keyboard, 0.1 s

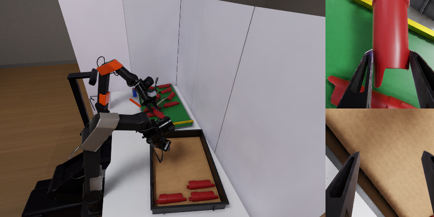R 3 654 565, 28 89 37, 85 -4 -53, 57. L -51 664 875, 52 64 -57, -74 1 -67, 36. Camera 781, 0 59 81, 100 0 0

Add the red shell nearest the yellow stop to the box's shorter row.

R> a17 r5 w17 k1 q6 j1 L> a11 s11 e4 x36
